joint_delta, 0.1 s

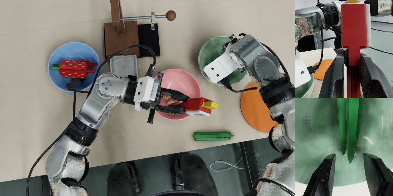R joints -76 -53 64 34 -22 -11 66, 381 -227 43, 28 -12 -95, 84 51 19, 35. L joints -57 30 -37 12 -53 7 -71, 238 -69 183, -36 -93 9, -93 36 0, 15. Camera 146 27 816, 19 -2 -98, -12 -99 0

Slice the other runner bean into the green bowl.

R496428456373557565559501 L616633581378471485588485
